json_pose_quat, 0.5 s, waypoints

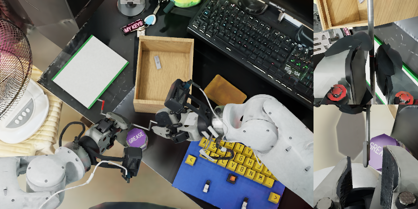R 375 36 174, -9 89 -45, 88 -14 -45, 22. L 374 124 151, 72 -45 -54, -56 9 -82, 3. Camera 186 4 1079, 25 4 -97, 17 -98 0
{"right": {"position": [0.375, 0.036, 0.174], "rotation": [0.466, -0.718, -0.458, -0.238], "gripper": 0.022}, "left": {"position": [0.374, 0.124, 0.151], "rotation": [0.185, -0.508, 0.714, -0.444], "gripper": 0.003}}

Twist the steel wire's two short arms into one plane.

{"right": {"position": [0.374, 0.050, 0.167], "rotation": [0.467, -0.718, -0.457, -0.239]}, "left": {"gripper": 0.000}}
